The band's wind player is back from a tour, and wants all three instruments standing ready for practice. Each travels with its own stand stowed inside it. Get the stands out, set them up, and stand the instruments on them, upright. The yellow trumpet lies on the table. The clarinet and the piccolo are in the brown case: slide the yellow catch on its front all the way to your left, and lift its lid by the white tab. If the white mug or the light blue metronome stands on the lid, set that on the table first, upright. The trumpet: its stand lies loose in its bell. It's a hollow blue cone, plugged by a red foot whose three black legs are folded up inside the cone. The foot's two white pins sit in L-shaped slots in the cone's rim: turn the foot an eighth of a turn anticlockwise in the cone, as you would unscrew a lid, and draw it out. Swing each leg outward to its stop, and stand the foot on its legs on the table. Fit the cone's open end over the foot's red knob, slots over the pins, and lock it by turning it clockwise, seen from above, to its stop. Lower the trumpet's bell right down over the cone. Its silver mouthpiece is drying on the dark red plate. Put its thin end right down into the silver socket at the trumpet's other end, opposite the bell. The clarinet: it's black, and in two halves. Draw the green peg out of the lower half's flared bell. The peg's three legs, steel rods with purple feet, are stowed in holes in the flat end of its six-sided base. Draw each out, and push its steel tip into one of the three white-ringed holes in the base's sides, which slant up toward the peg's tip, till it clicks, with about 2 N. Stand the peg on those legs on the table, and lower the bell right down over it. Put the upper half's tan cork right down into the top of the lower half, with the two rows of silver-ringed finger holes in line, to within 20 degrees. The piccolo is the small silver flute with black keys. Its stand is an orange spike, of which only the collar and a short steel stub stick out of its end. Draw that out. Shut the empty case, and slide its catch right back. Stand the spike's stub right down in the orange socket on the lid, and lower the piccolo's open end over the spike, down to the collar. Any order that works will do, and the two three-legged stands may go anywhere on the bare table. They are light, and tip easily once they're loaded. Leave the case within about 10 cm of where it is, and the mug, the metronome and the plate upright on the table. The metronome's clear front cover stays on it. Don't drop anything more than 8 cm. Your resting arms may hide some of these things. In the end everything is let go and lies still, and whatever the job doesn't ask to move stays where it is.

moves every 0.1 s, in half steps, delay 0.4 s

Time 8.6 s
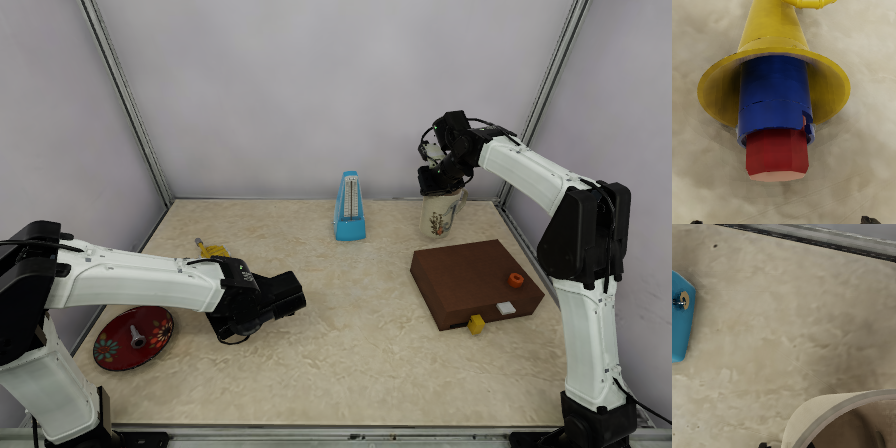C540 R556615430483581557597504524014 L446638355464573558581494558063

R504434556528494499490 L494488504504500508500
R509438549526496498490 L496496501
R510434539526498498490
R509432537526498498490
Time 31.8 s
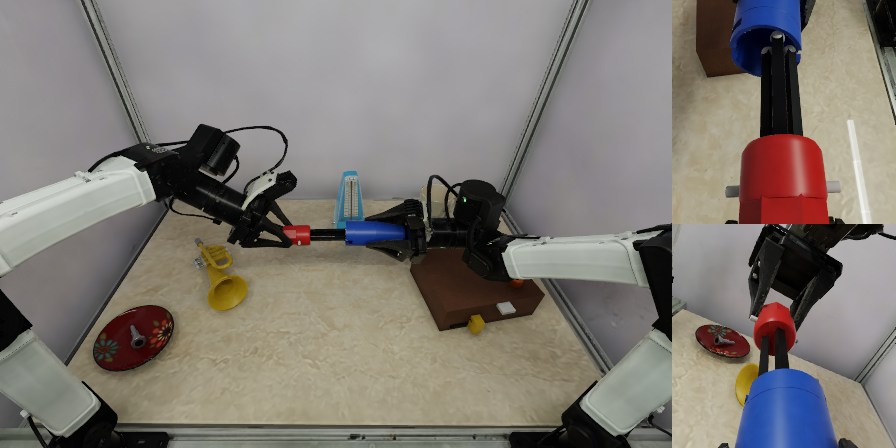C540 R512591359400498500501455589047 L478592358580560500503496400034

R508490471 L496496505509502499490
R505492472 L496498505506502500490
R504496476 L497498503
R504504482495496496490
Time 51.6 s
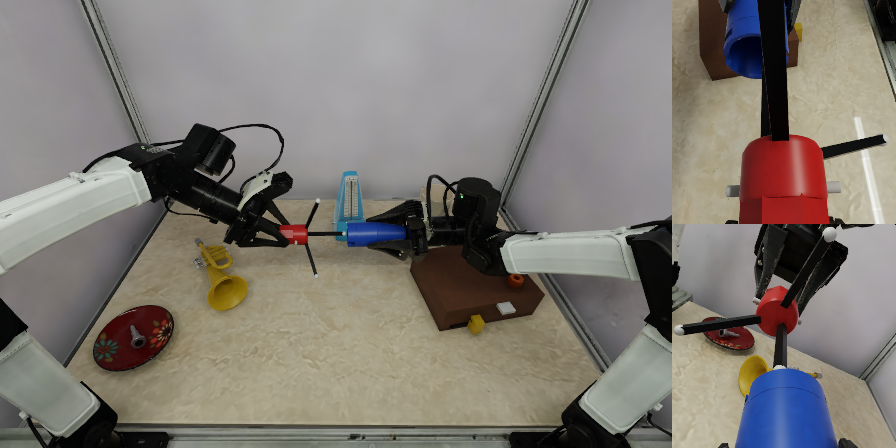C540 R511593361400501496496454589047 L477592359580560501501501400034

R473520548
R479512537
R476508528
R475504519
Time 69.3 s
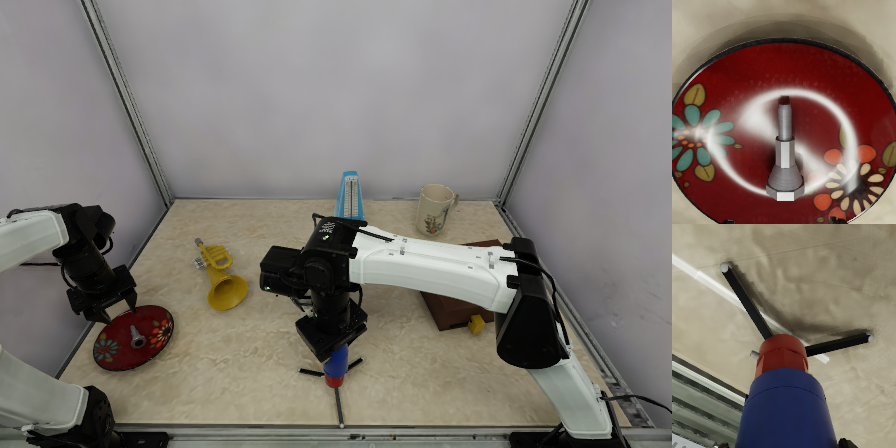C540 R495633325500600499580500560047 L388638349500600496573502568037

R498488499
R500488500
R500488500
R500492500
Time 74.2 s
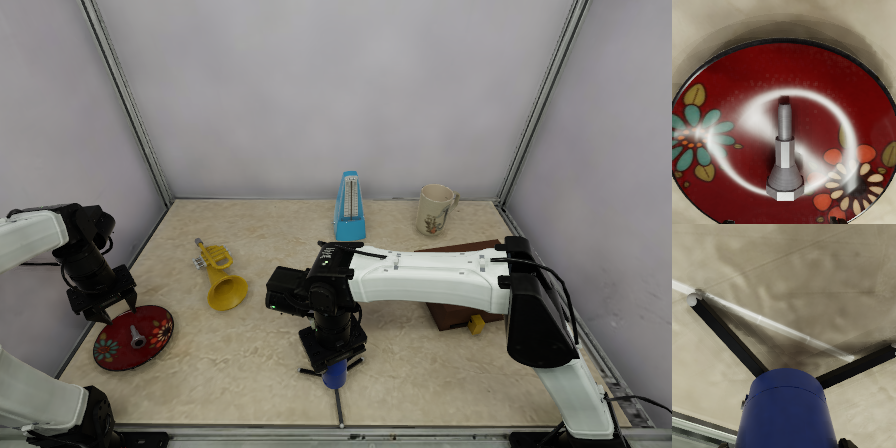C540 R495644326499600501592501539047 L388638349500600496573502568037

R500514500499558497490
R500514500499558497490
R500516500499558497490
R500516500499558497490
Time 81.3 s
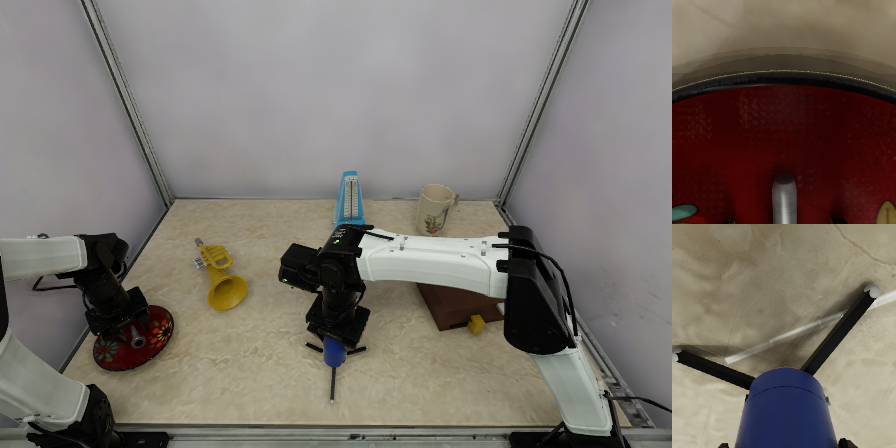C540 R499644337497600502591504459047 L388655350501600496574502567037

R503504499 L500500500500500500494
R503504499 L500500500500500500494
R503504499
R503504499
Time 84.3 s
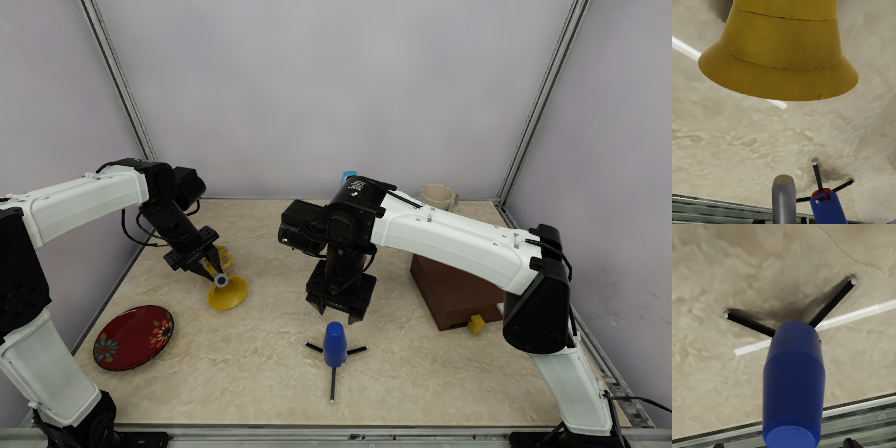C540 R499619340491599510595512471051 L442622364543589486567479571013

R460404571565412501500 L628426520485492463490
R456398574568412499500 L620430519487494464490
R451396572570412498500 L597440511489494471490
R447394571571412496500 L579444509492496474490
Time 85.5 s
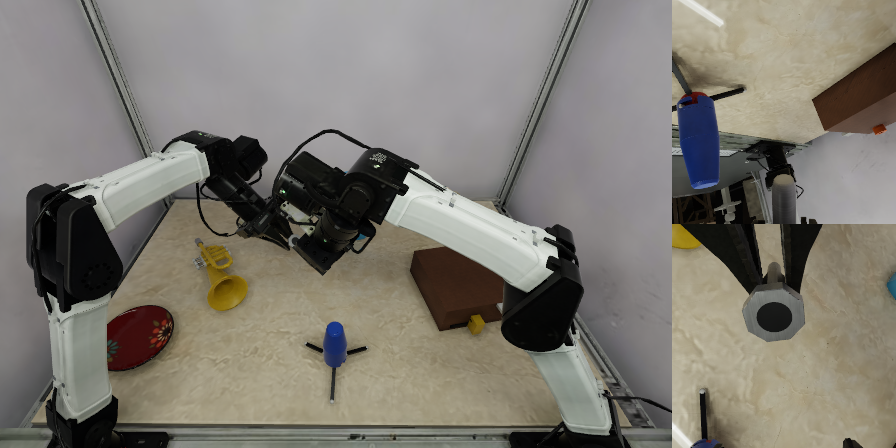C540 R487602360472583548558475577050 L476609372566571478554474580013

R475434513515498524500 L508484501504502495490
R475434513515500526500 L502492501
R478438509513500523500 L500494500
R483448507510502520500
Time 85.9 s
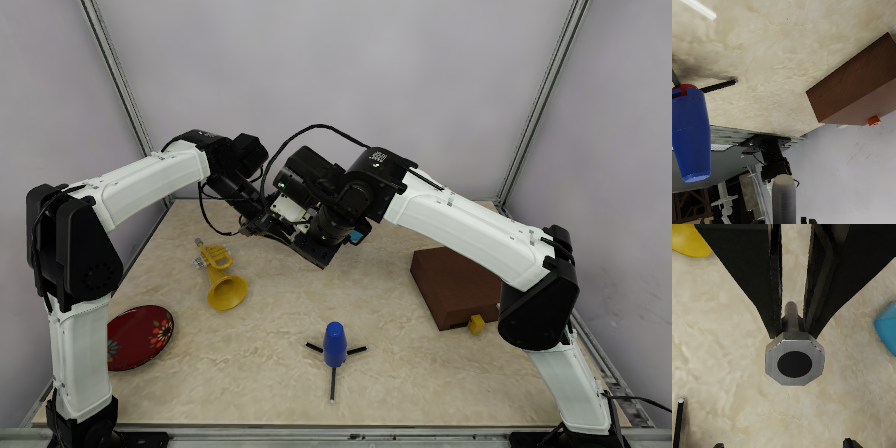C540 R485601361469581550550469581050 L478607372569569478554472580013

R492458504508502515500
R500472500503502509500
R505482497
R508484496
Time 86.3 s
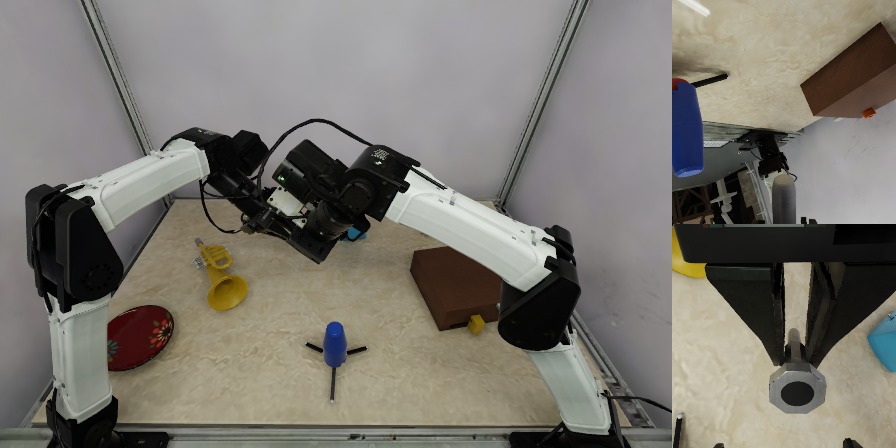C540 R482596363464577553551469580050 L479605372570568479553469579013

R508488496
R506492496
R506498496
R503502497
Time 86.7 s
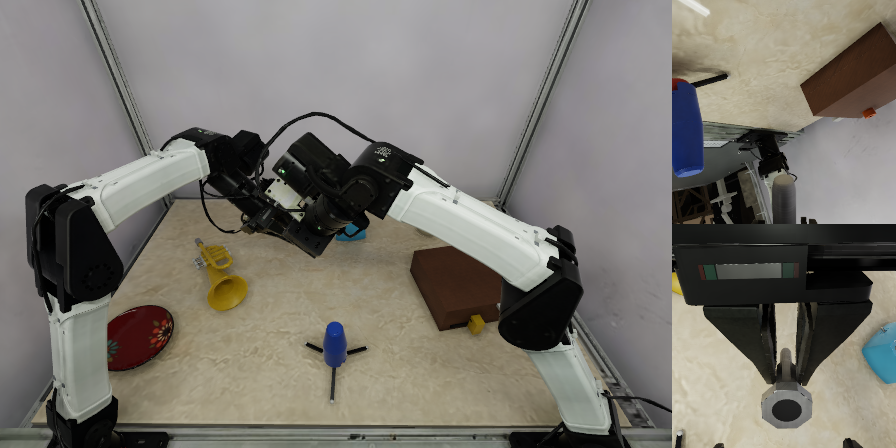C540 R481594363461574555553469579050 L479605372570568479553469579013

R503506497
R503506497
R503508499
R503508499
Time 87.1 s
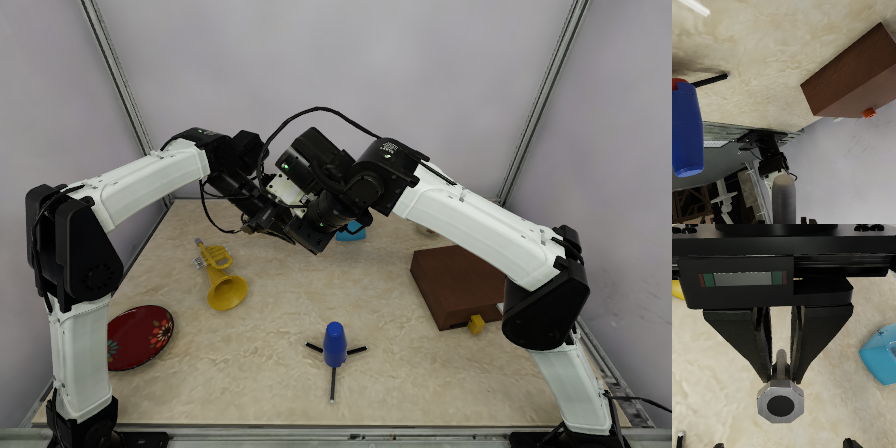C540 R481592363460573555553469579050 L479605372570568479553469579013

R500506500
R498506499
R498506499
R498504499
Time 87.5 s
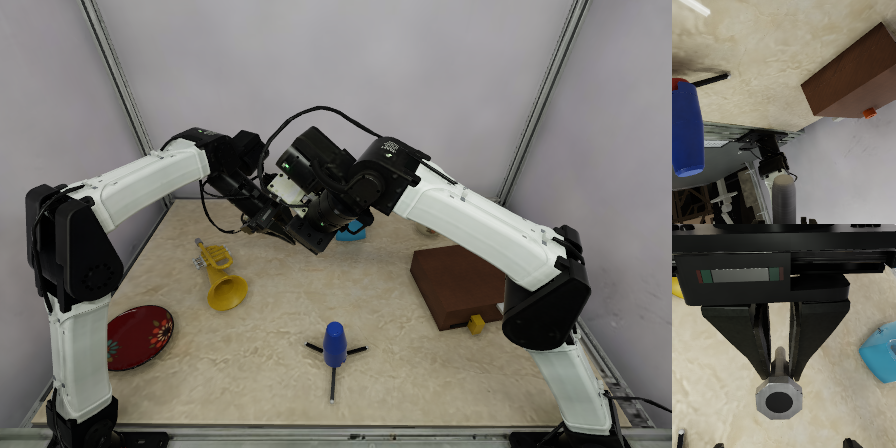C540 R481592363461574555553470579050 L479605372570568478553470579013

R498504499
R491520508
R484532516
R482536517
R479534518
R478532522
R478534520
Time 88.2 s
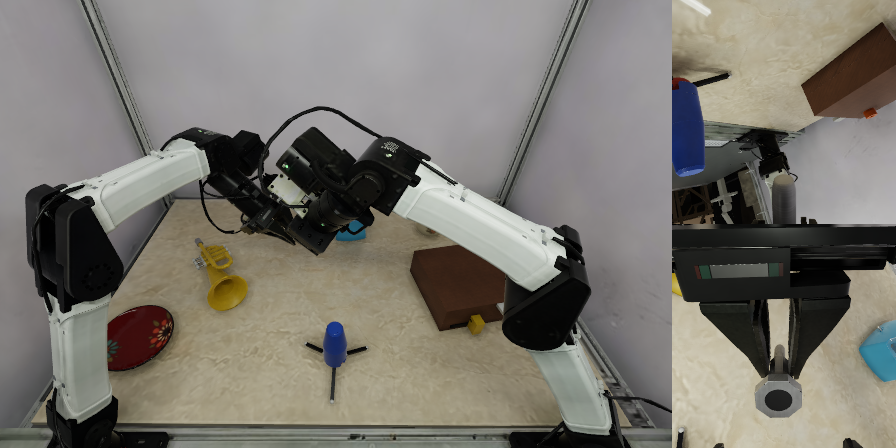C540 R481593363461574555553469579050 L479605372570568478553470579013

R479536518
R478540516
R476544515
R476546515
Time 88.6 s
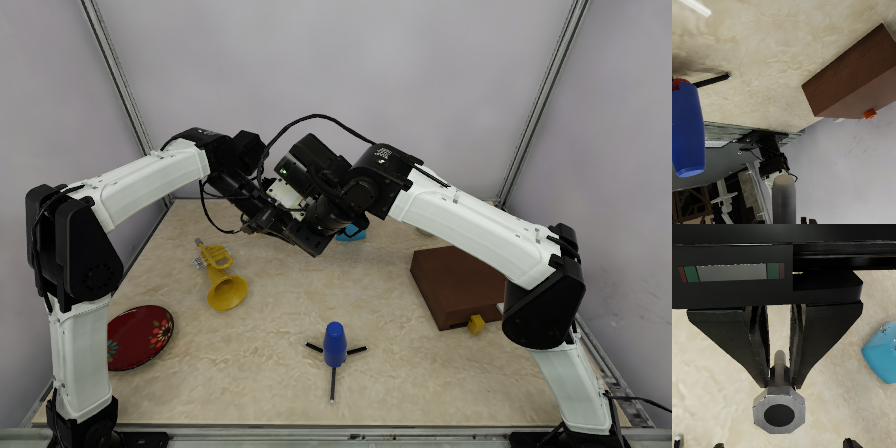C540 R480595365461574556554470578050 L479605372570568478553470579013

R475550517
R478550514497496495500
R480552510498496493500
R480552508496496492500
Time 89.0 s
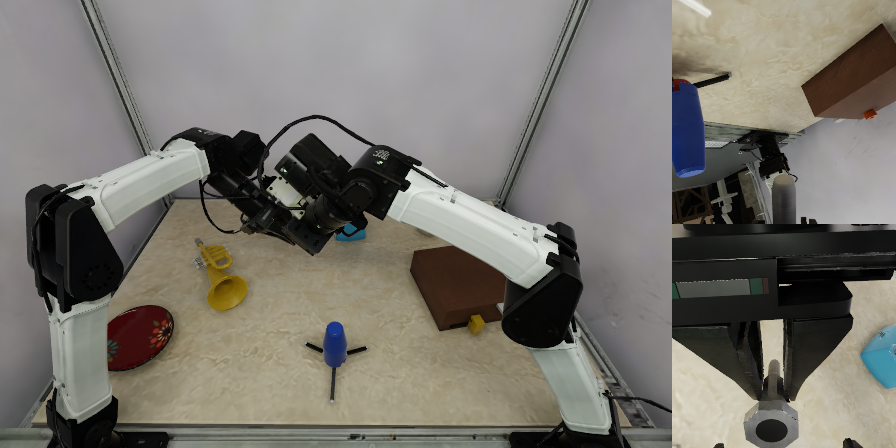C540 R480595367460572556555470578050 L479605372570568479553470579013

R481548506496496492500
R481544506498496493500
R481542506498496493500
R485536506497496495500
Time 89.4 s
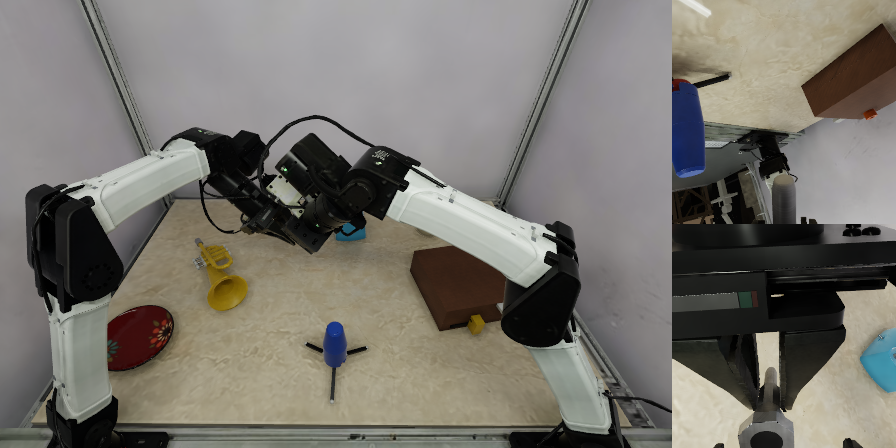C540 R479596368460572557556470577050 L479605372570568479553470579013

R489524503
R496508501
hold
hold
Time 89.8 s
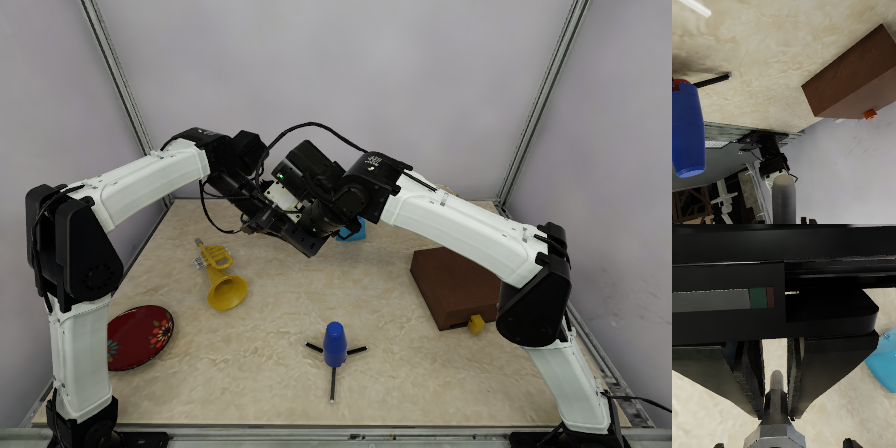C540 R478600368462574556555470578050 L479605372570568479553470579013

hold
hold
hold
hold
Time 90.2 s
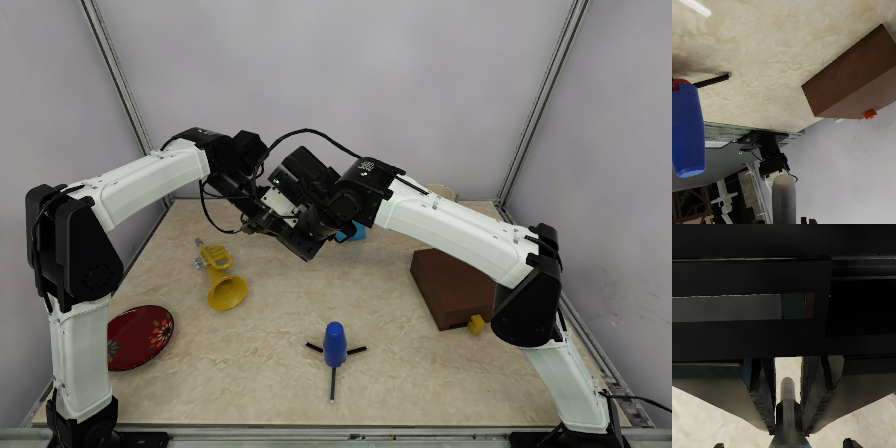C540 R477601368461574555554470579050 L479605372570568479553470579013

R503500499500500500460
R503500499500500500460
R501498498500500500465
R501496496500500500475
R503496497500500500475
R501496496500500500475
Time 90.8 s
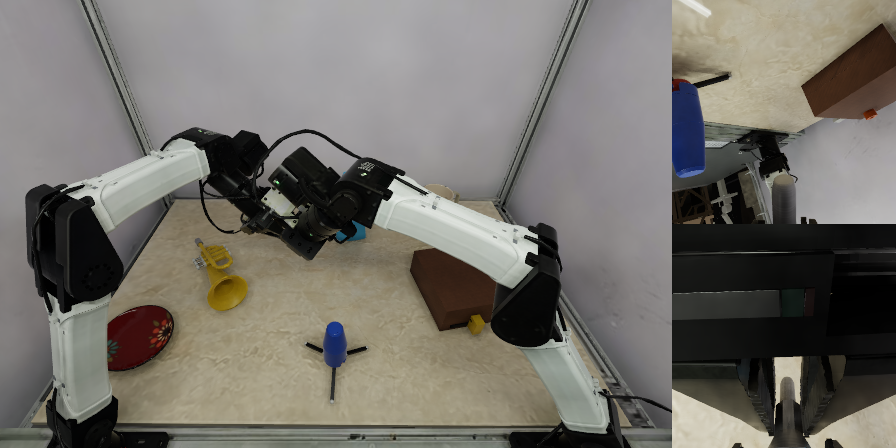C540 R477602369461574555554469579026 L478606372570568479554470579013

R501496496
R503496497
R503496499
R503496499
R503496499
R503496499
R504496499
R503496499
R503496499
R503496499
R503496499
R503496499
R503496499
R504496501
R504496501
R502496501
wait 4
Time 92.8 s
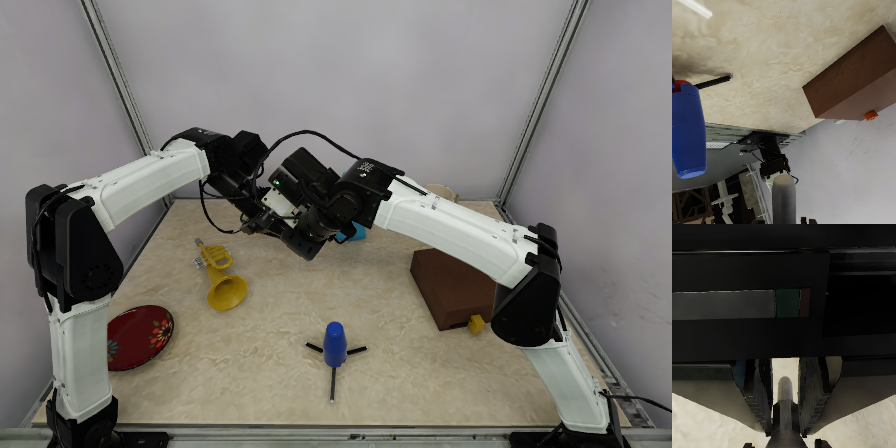C540 R477602369462574555554469579026 L478605372570568478554470579012

hold
hold
hold
hold
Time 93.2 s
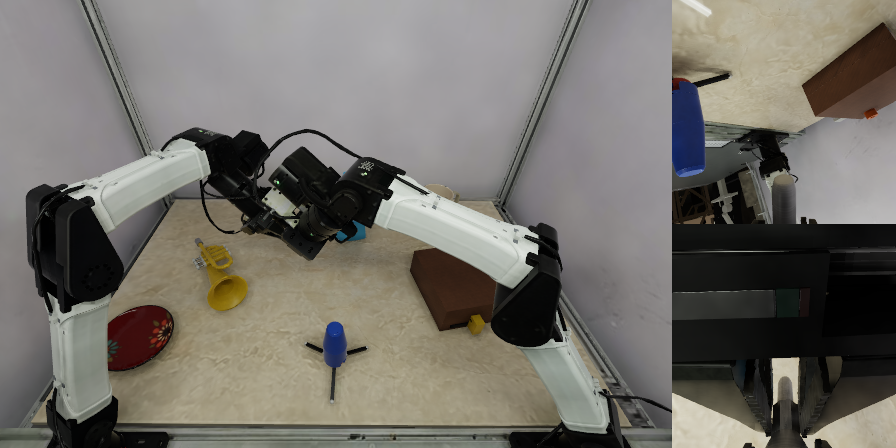C540 R477602369462574555554469579026 L479605372570568478554470579012

L497500501500500500522
L497500501500500500522
L500500500500500500520
R497498503 L500504500
R495498503 L499508502
R496498501 L497508501
R496498501 L497508501
R497498503 L473504516
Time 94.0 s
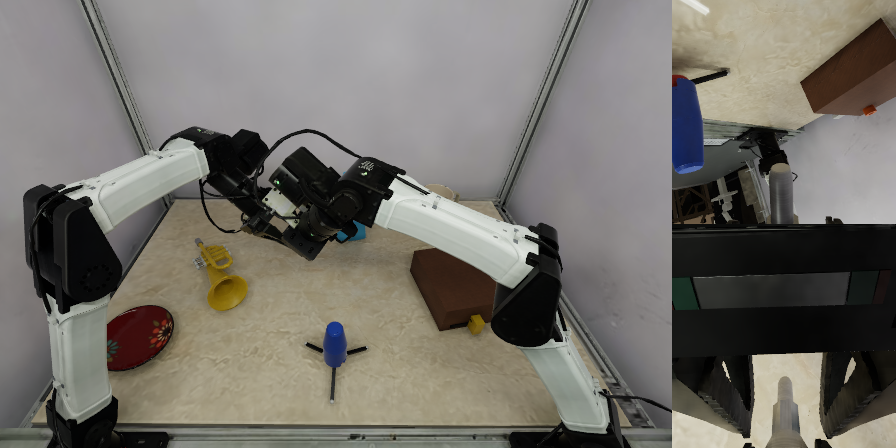C540 R478602368462575555553469579026 L479604371571567479553469579033

R497498503 L448498531
R497498503 L448498531
L439508537500498506493
L437528530498502512493
L429548529499504521495
L420560532504506527500
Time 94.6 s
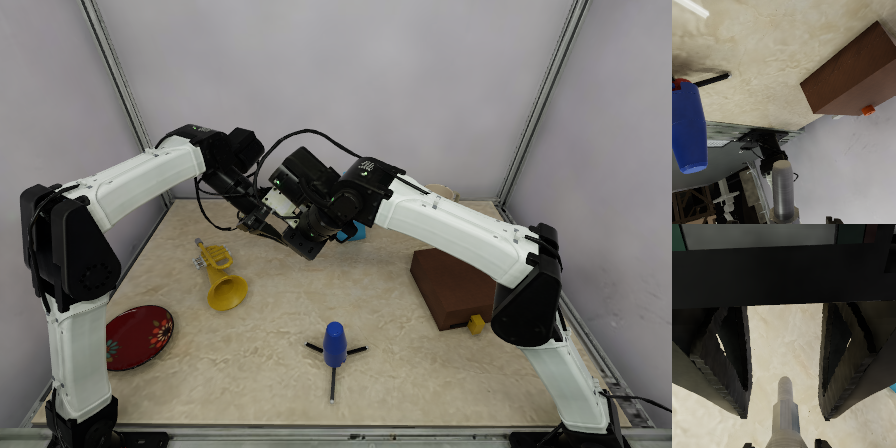C540 R477602369462575555553469579026 L475603374571568480553467578033

L413566532506504532500
R519490494496496501490 L411570532508506534500
R535476491491492503490 L410572529507508536500
R550462483486488504490 L406578530506508538500
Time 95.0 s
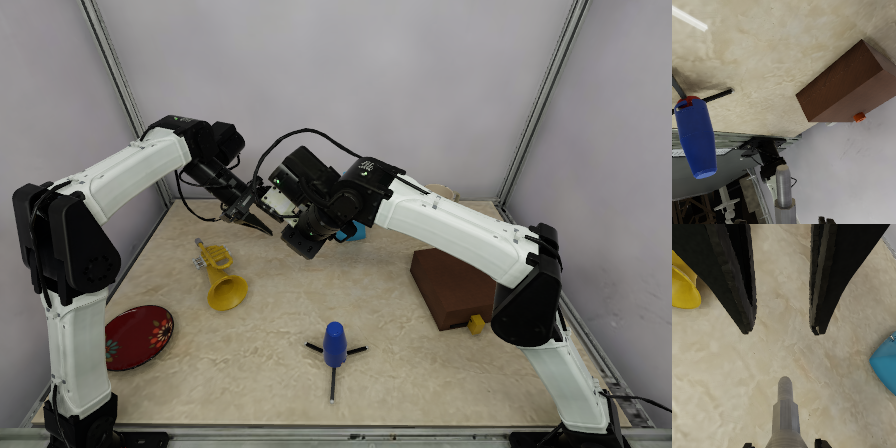C540 R477601369461574555554470579026 L465603379569571483554466577027

R542456487489490507490 L428568520500506532500
R551450479489488507490 L427568518499508534500
R557462468485484506490 L423572516499510534500
R566468465480482504490 L409578520500510538500
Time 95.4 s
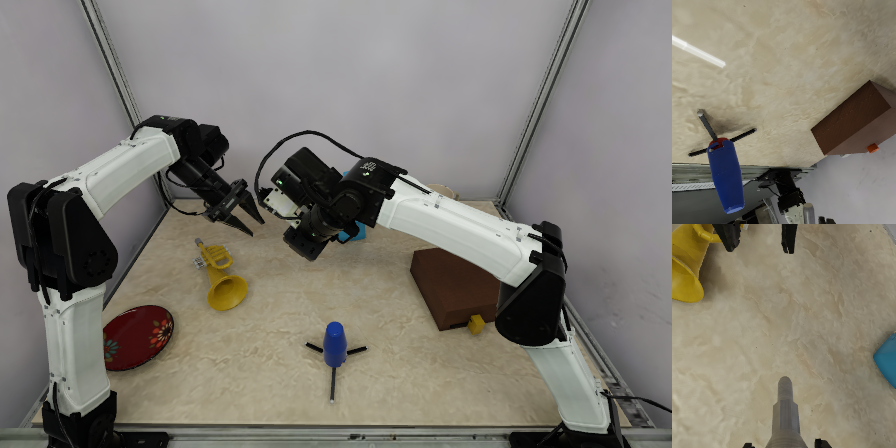C540 R479601368460575552553472580026 L453608384560579488559466573027

R549476468484484503490 L423568516496506530500
R552470471485484506490 L419570515496506532500
R556476466484482505490 L417572515496510532500
R566476461482480504490 L406576517496510537500
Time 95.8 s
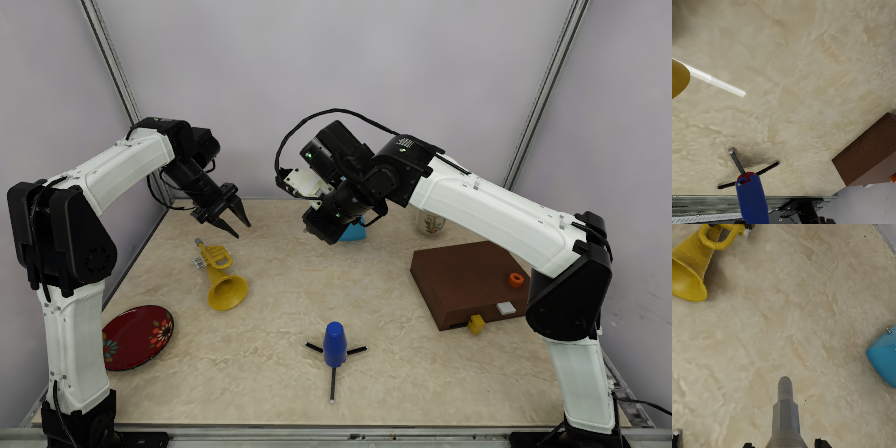C540 R487592367454575547551479583026 L444613388550586492565469569027

R573466457482480509490 L401578520496510537500
R576462456484480511490 L404574516496510537500
R569468451484480511490 L415568514495512534500
R544482458485482506490 L438558509493510527500
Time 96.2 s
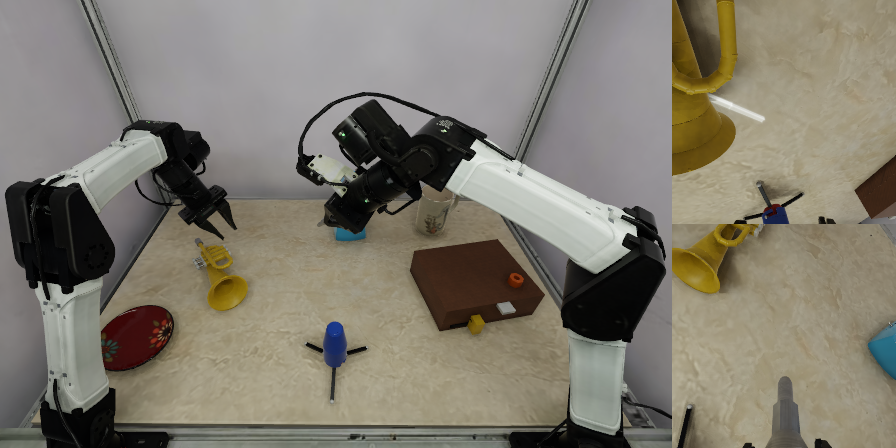C540 R495586365448575542549486586026 L434618391541591494570473566027

R532494462486482504490 L449552506492506523500
R524506466487484502490 L458546505494504519500
R527508469487486502490 L460540506494504517500
R531502470489488503490 L463540503492502516500
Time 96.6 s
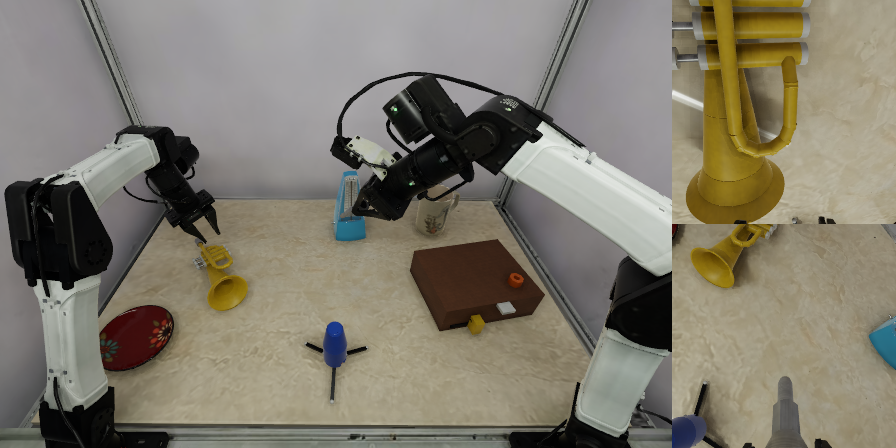C540 R507576362440571537546493588026 L424623393529595494575481563027

R527496471491488503490 L466540501491502514500
R517502474491488501490 L470538501489500513500
R513510475490488499490 L475538498490500511500
R512514477490490499490 L477536499490500511500
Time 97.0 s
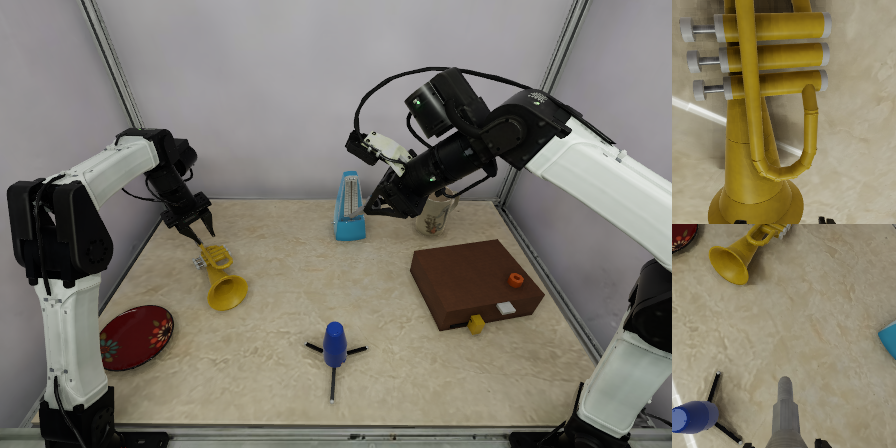C540 R510575360438571533543496590026 L421624394525597495577483561027

R515514475490490499490 L480532497491500509500
R519508475489490501490 L480532497491498509500
R514504477491490501490 L482532498491498509500
R509508480492492499490 L484530497491498508500
